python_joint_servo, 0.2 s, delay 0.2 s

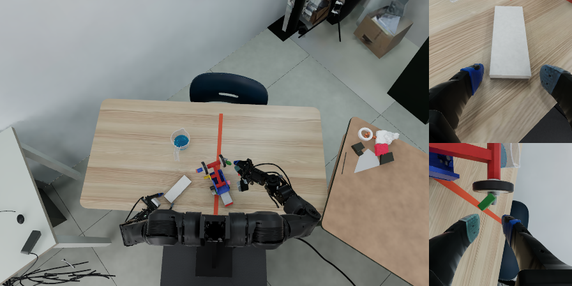R joints 16 51 -56 81 -37 -8 25, 290 -90 141, 51 76 -39, 42 18 89, 24. L joints 2 -41 66 29 -29 -16 -69, 149 233 25, 68 -61 -41, -66 -75 0, 64. Camera -41 -6 1324, 35 1 -94, 2 -100 -1
right.servo_j([0.287, 0.893, -0.986, 1.406, -0.649, -0.144, 0.442])
right.gripper.move(0.024)
left.servo_j([0.038, -0.715, 1.152, 0.502, -0.505, -0.284, -1.211])
left.gripper.move(0.064)

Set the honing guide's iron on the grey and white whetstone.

left.servo_j([0.071, -0.748, 1.150, 0.511, -0.510, -0.285, -1.249])
left.gripper.move(0.065)
